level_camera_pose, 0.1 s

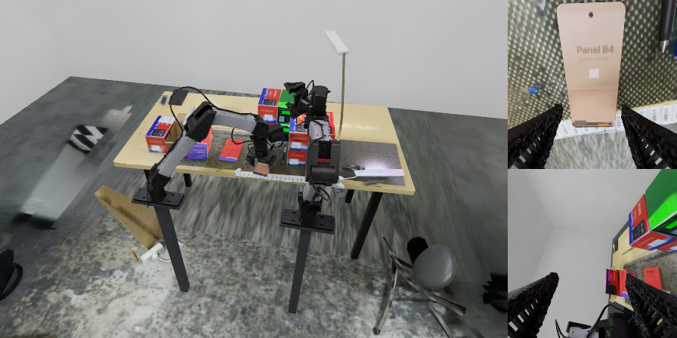R 137 622 1156, -55 0 83, 15 98 11, 94. L 37 954 1097, 5 99 15, 93 0 -36, 82. Camera 976, 0 66 75, 100 0 0
R534656539445500583515598511094 L509739524505599515593500464082

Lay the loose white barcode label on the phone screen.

L504725523503599510592501461083
